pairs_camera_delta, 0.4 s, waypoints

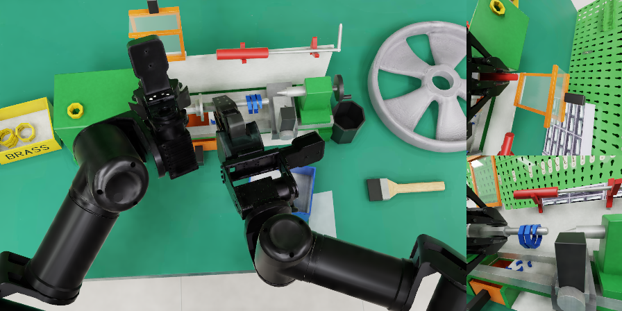R -22 -88 1035, -32 -69 65, 4 68 74, 19. L -134 -123 960, -25 -49 83, 95 -29 12, 13. Camera 1089, 0 -35 -94

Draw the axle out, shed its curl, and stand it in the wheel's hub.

R: position x=+17 y=+90 z=-34 rotation rx=-0.6 ry=-0.2 rz=-0.2 grip=-19 | L: position x=-1 y=+0 z=+2 rotation rx=+0.0 ry=+3.0 rz=+6.7 grip=-13
